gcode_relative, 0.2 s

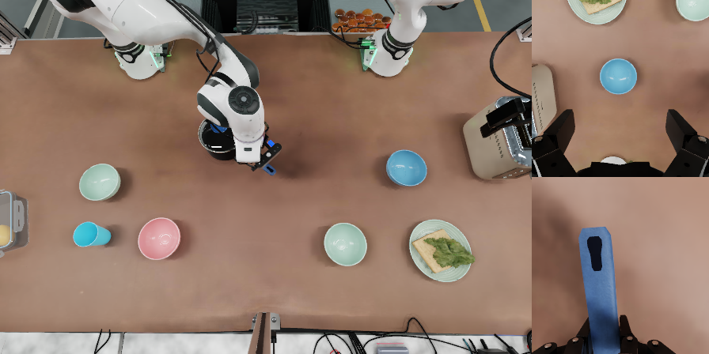R 467 -32 90, -3 0 -100, 70 -71 -2, 28. L 573 498 460, -2 1 -100, 3 -100 -1, 89. Camera 827 26 940, -32 -1 -95, 0 100 -1

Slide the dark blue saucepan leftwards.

T1 G91 G1 X1.5 Y4.8 Z-2.7 A0.0 B0.1 C0.4 S0.0
